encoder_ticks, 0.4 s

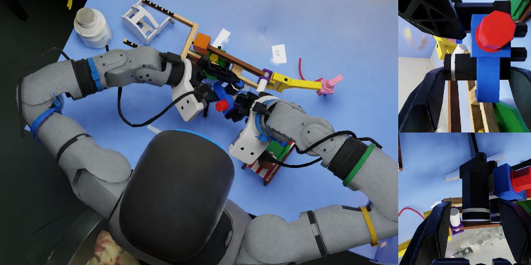R joints -98 -72 76 -37 -4 -6 55, 235 -34 198, 29 36 -89, 2 92 38, 44. L joints -58 77 -57 -22 -7 -15 -31, 257 18 185, 22 -84 -50, -48 35 -80, 56. Camera -14 -32 1008, 20 8 -98, 36 -93 0
937,1229,2918,1627,1998,1983,2679,44,1391,2920,1397,1795,1964,1874,1698,56

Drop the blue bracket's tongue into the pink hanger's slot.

937,1230,2920,1628,1996,1985,2677,0,1391,2920,1397,1795,1964,1874,1698,15
